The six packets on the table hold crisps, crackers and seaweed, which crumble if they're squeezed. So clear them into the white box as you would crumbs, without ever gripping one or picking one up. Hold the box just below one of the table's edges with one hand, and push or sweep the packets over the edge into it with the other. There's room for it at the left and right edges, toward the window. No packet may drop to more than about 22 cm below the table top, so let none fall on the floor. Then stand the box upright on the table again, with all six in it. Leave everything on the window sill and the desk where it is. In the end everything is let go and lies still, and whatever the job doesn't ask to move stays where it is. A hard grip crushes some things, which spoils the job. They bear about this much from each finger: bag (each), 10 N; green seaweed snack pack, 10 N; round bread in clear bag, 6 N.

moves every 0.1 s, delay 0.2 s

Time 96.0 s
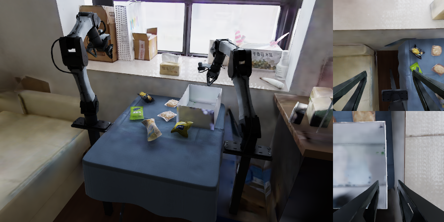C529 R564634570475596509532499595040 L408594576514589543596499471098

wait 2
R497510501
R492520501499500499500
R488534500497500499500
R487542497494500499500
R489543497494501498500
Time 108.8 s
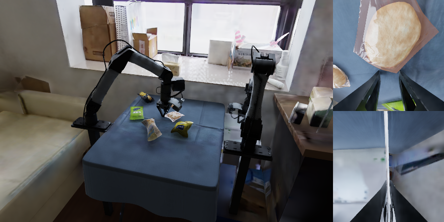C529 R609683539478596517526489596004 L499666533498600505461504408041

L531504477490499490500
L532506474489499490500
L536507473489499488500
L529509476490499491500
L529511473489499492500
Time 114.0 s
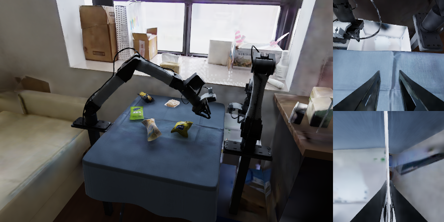C529 R609683539478596517526489596004 L555652507567573486480499402041

L454450564507509503500
L451464564509512505500
L452474563511514507500
L454476564512515507500
L457471566513515505500
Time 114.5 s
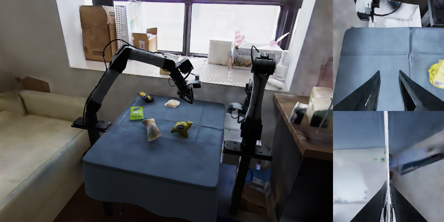C529 R609683539478596517526489596004 L533644534551585488477501403041

L458470568513516504500
L457473569514515505500
L457482567514515507500
L457494565513514511500
L464515547507512513500
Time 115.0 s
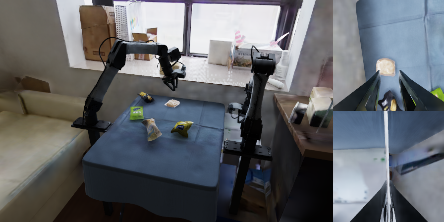C529 R609683539478596517526489596004 L511636561536593493464507407041

L472528530502510514500
L481534510497508514500
L488532501495506512500
L494521501497503507500
L498510502499501503500
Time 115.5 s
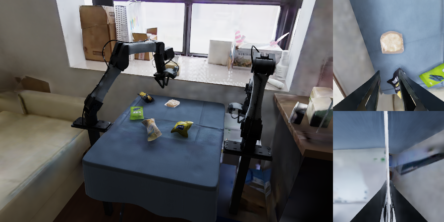C529 R609683539478596517526489596004 L497641575518598492452502412041

L500502503
L500501502
L501501502
L501501502
L501502502
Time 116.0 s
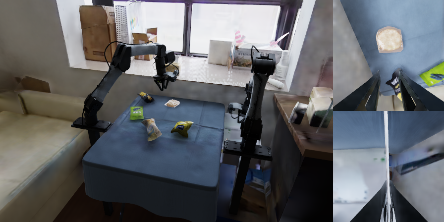C529 R609683539478596517526489596004 L496645575514599491451499413041

L500503501
L499503501
hold
hold
hold
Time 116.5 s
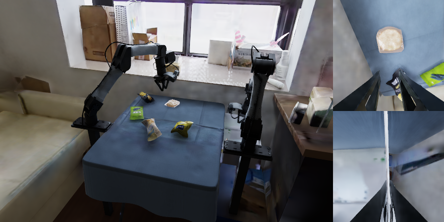C529 R609683539478596517526489596004 L496645575514599491450499413041

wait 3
L500513499
L499527497
L495541493
L493542490
L495524492
L497512493
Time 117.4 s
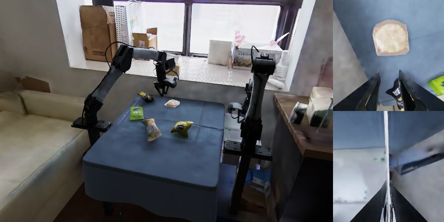C529 R609683539478596517526489596004 L496658575512599490451497413041

L501506496
L500507496
L500509496
L510507490499500496500
L519504483496501493500
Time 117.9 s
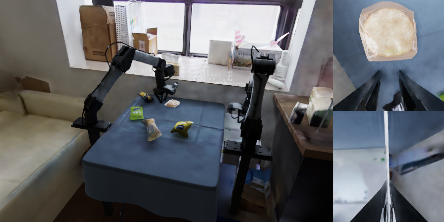C529 R609683539478596517526489596004 L495666574513599490451497413041

L530503475492502490500
L538504468488504486500
L544506463487505485500
L547505461486505484500
L546507458485504486500
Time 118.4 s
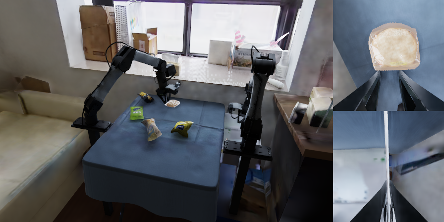C529 R609683539478596517526489596004 L503666573524596488449502414041

L545505455485504487500
L543507454486503489500
L542509454486502491500
L540510454487500493500
L538512455488499495500
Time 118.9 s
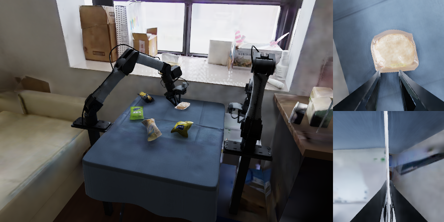C529 R609683539478596517526489596004 L520665563541588478446504416041

L537512454489497496500
L536511453490496497500
L534509453491495499500
L533509454491494500500
L534510456492492499500
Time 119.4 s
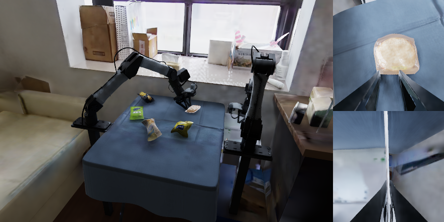C529 R609683539478596517526488596004 L536665551552581473449504414041

L535510459493490499500
L534511461493488499500
L534511463493487499500
L533512464494486498500
L533513465494486497500
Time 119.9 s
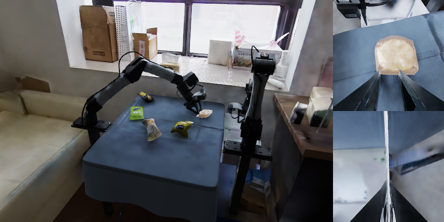C529 R609683539478596517526488596004 L551665538560576474457503410041

L534513466494485495500
L534513467493485494500
L534513472492489491500
L534513478491492488500
L531514483492495488500
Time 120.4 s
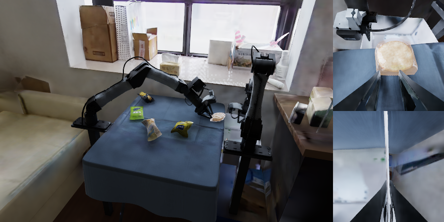C529 R609683539478596517526488596004 L567665527574565480471503404041

L527514485492497490500
L516513486494499496500
L506512487496499500500
L498500488497500502500
L495489488498501502500
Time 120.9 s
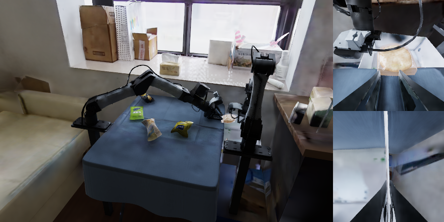C529 R609683539478596517526488596004 L579665524585549481477502403041

L488474490499501505500
L480457492500501507500
L472444496502501509500
L469433500504501508500
L474431501505501504500
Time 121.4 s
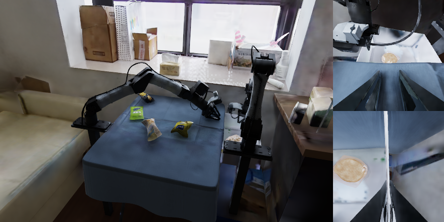C529 R609683539478596517526488596004 L574664523579558480478496403041

L479437503505501501500
L487456504504500499500
L493474504503500498500
L497483502503500497500
L497484501502500497500
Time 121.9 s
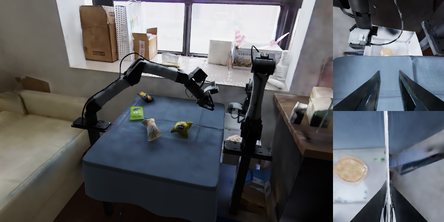C529 R609683539478596517526488596004 L565649523571567480476496403041

L500500500500500500500
L500500500
hold
hold
hold
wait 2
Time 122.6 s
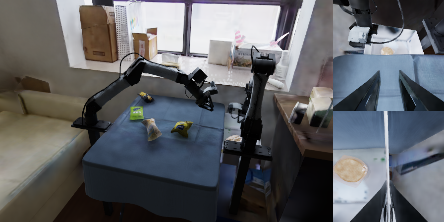C529 R609683539478596517526488596004 L564650524571568480476497403041

hold
L499498500
L500497500
L500496500
L500496500
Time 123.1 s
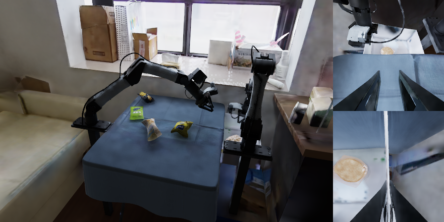C529 R609683539478596517526488596004 L564651524571568480476497403041

L500496499
L500495500
L501495500
L501495500
L501495500
L501495499
L501495500
L501495500
L501495499
L501495500
L501495500
L501495500
L501495500
L501495500
L501495500
L501495500
L500496500
L500497500
L500498500
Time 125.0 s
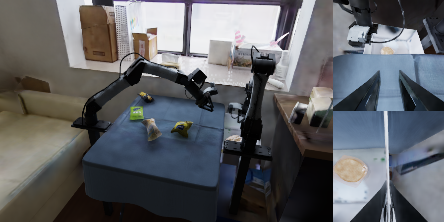C529 R609683539478596517526488596004 L564651524571568480476497403041

hold
hold
hold
L490494500500500502505
L479488501500499503505
L457476503501498506500
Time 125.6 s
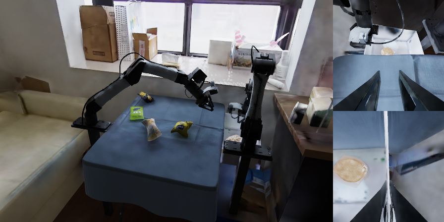C529 R609683539478596517526488596004 L564650524571568480476497403042

L440471506501496508500
L425477508501495511500
L417487509502493514500
L411503509503492518500
L410512509504492519500
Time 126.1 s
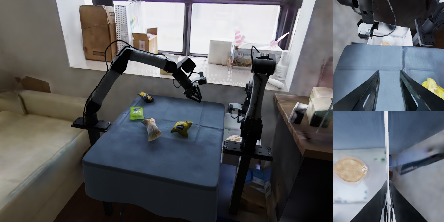C529 R609683539478596517526488596004 L543636524566573482480494402045

L410516510504491520500
L409514511504491520500
L410512511504491520500
L410511511504492520500
L410512511505492520500
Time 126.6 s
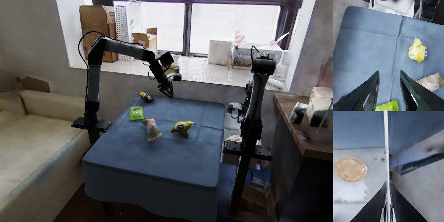C529 R609683539478596517526488596004 L504632526548587489493492401045

L410513511505493521500
L410512510504493521500
L410512510504493521500
L416514510504494520500
L422515511504496519500
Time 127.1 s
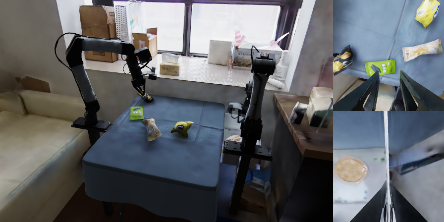C529 R609683539478596517526488596004 L465630529526596496507493400045

L446526512503498516500
L466535512502500514500
L486542510500502511500
L496543509499502509500
L497534505498502509500
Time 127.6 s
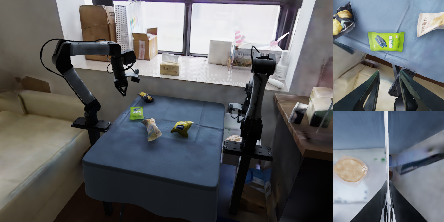C529 R609683539478596517526488596004 L442634533513599501516499401045

L493525501498502509500
L493518500498501508500
L493516500499501507500
L493516500498501507500
L493516500498501507500
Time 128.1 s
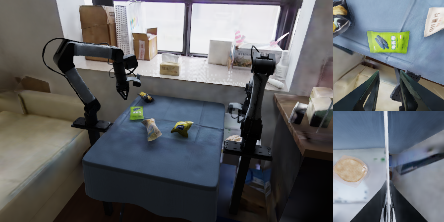C529 R609683539478596517526488596004 L443639534512599501515499401045

L494513500499501506500
L497507501500501504500
L498503501
hold
hold
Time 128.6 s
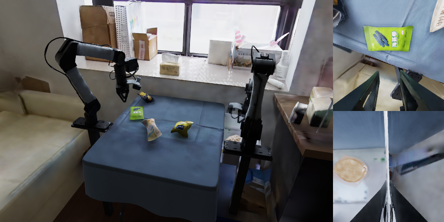C529 R609683539478596517526488596004 L441643534506600500514499401045

hold
hold
L501508499499500504500
L501518499498500509500
L500530499497499515500
L499537498497499519500
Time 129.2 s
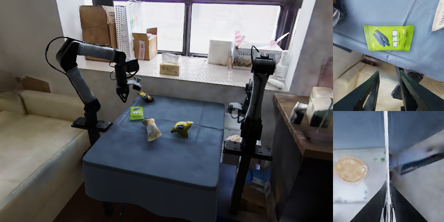C529 R609683539478596517526488596004 L441645535503600499514499401045

L499537498498498520500
L499534499499498519500
L499527500500497512500
L501520502502497505500
L501516501502498501500
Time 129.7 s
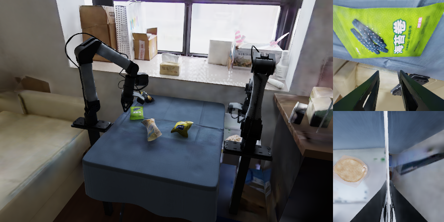C529 R609683539478596517526488596004 L441660534478597494513496401045

L499517499
L509513500
L520508501500501502500
L534505505500505501500
L548503508500508498500
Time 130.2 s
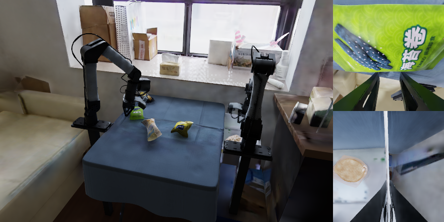C529 R609683539478596517526488596004 L441666535474596495514499401045

L558502508499510495500
L559504506499511494500
L557501503499511494500
L555500501499511493500
L555502499498511491500
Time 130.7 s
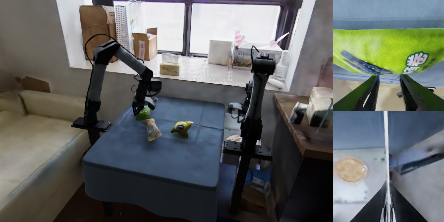C529 R609683539478596517526488596004 L456666538471596500501500400045

L553504497497510490500
L553504495496510487500
L555505492495510484500
L567504487494512479500
L574504487493512477500
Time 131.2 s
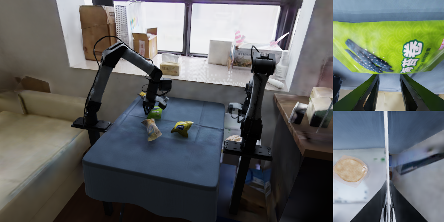C529 R609683539478596517526488596004 L472666540478597504489501401045

L556502481491510483500
L548501480490509485500
L550500479490508484500
L550501478490507484500
L550503477490506484500
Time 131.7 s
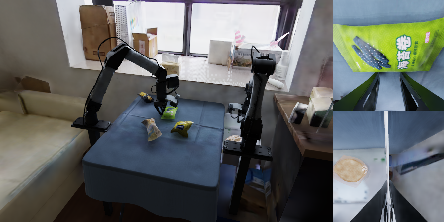C529 R609683539478596517526488596004 L495666539505600502477503403045

L549505475490506484500
L547504474490505485500
L545506473489505486500
L545504472489504487500
L544502472489502487500
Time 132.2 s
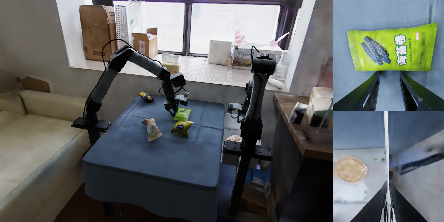C529 R609683539478596517526488596004 L515666535529596496472504404045

L544504471489501487500
L544506472489500487500
L543508472489500487500
L542510473489499488500
L541512473489498489500
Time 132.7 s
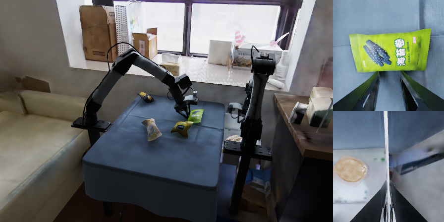C529 R609683539478596517526488596004 L534665529550586489471505404045

L540513473489498489500
L539513473490497489500
L538513473490497490500
L539513474490496491500
L539512477491496491500
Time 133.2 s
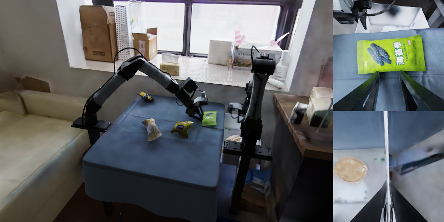C529 R609683539478596517526488596004 L553665523570570486475505403045

L539513480492496494500
L539514481494497497500
L537512483495498498500
L532511485496499498500
L518510488496499499500
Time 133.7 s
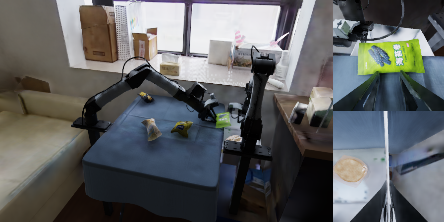C529 R609683539478596517526488596004 L571665517580558485480502402045

L507509491497500501500
L500497493497500502500
L498485494
L491469496499500503500
L484452497499500504500
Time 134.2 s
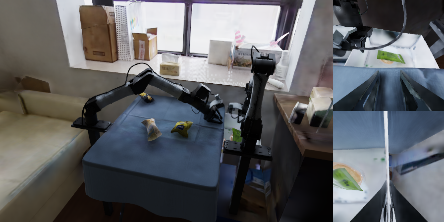C529 R609683539478596517526488596004 L576665515581556484480500402045

L475439501500500504500
L471428504501500502500
L474429504502501500500
L478438505503501499500
L487458506
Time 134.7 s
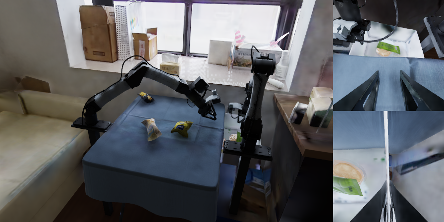C529 R609683539478596517526488596004 L566656514573567483480497402045

L493477506
L497486505
L498488504
L500500500500500500500
L500500500
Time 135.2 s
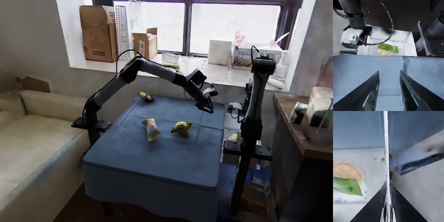C529 R609683539478596517526488596004 L562648515571568483479498402045

hold
hold
hold
L501498500
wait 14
L491493506
L482487511500501501500
L460477524501501503500
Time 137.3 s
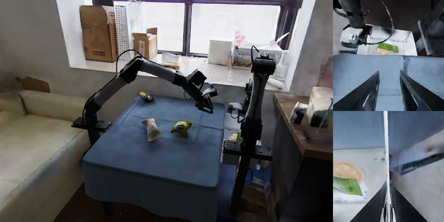C529 R609683539478596517526488596004 L562649515571568484479498402045

L446457535501502502500
L434449541502504500500
L429453542502506500500
L423471539502508503500
L421484537502509505500
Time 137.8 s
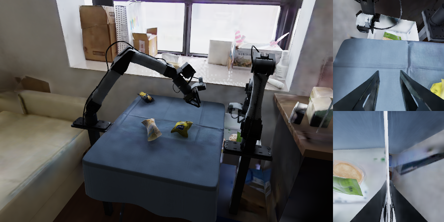C529 R609683539478596517526488596004 L543644528566574486481498402045

L421489536503510506500
L422487535503510504500
L424484535504511503500
L424483535504511503500
L425485536504512502500
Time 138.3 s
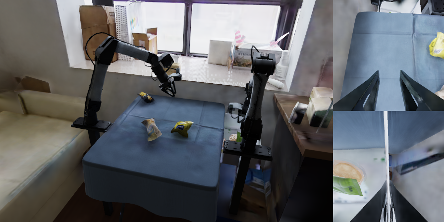C529 R609683539478596517526488596004 L508640548555582485479496402045

L426487536504512502500
L426488536505513502500
L427487537506513502500
L433484540507513500500
L437486543508513500500
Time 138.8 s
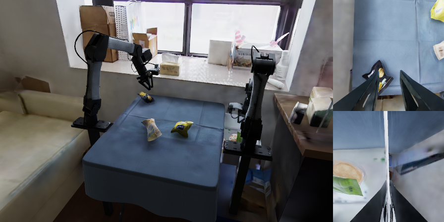C529 R609683539478596517526488596004 L473638565542589481475492404045

L457503537507512500500
L473521530505510501500
L491531518502508502500
L501531513501506501500
L502522505499503500500
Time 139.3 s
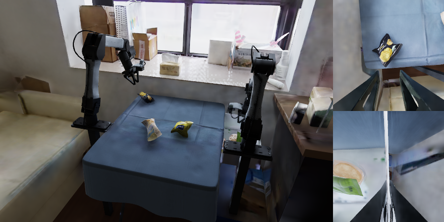C529 R609683539478596517526488596004 L452638581539591484467498406045

L500514498497502501500
L499508495497501501500
L499506495497501500500
L499506495497501500500
L499506495497501500500
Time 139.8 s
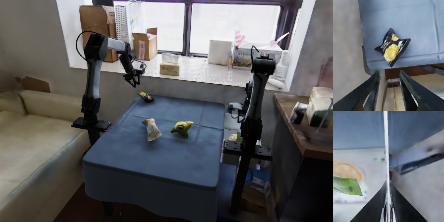C529 R609683539478596517526488596004 L453643585539591485463500407045

L500506496497500500500
L500504497
L500502497
hold
hold
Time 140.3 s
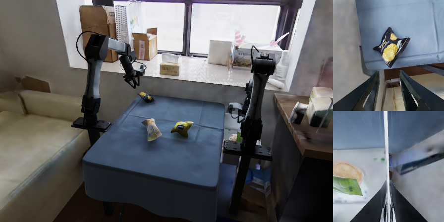C529 R609683539478596517526488596004 L453644584538591483463498407045

L501498500
hold
hold
hold
hold
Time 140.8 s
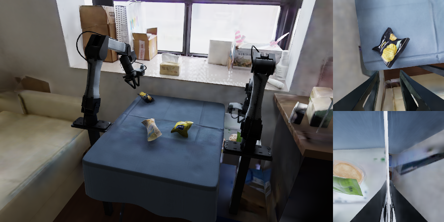C529 R609683539478596517526488596004 L453645584538591483463498407045

hold
L499509501
L498520500
L495535498
L494545495
L494541495
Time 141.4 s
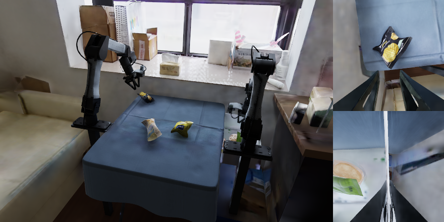C529 R609683539478596517526488596004 L453648584539591484463500407045

L496533494
L509518492
L522509489499501499500
L537504483498504497500
L550503477496507495500
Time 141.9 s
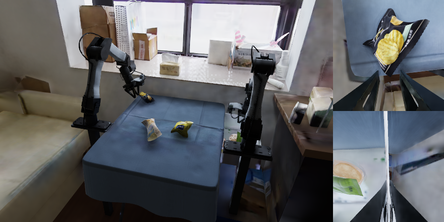C529 R609683539478596517526488596004 L452661583539591484464499407045

L556502474495508494500
L558500477496508494500
L559496479497508493500
L559495478497508492500
L558496475497507492500
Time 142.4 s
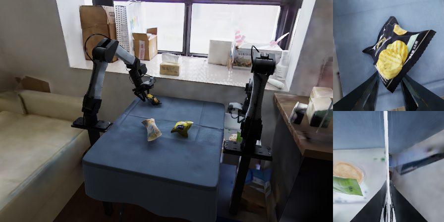C529 R609683539478596517526488596004 L470663574541588475454497411045

L557496472496506493500
L556495470496504493500
L556496469495503493500
L555496468495501493500
L554496466494500494500
